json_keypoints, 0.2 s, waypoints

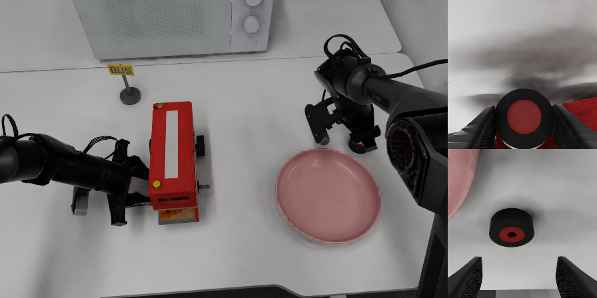R 430 -377 64, 10 -48 -87, 99 11 6, 60. L 328 69 39, 8 -63 -77, 100 1 10, 45. Camera 0 -54 693, 53 -4 -85, -7 -100 0
{"right": {"points": [417.9, -319.0, 167.9, 390.2, -381.4, 61.3, 470.1, -373.0, 66.0]}, "left": {"points": [317.5, 144.4, 132.4, 360.0, 69.6, 42.6, 295.0, 68.8, 36.2]}}

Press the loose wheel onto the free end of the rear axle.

{"right": {"points": [416.5, -327.7, 151.9, 385.9, -391.4, 47.1, 464.6, -380.2, 47.5]}, "left": {"points": [317.6, 143.6, 132.9, 355.3, 69.1, 42.5, 300.6, 68.3, 37.0]}}
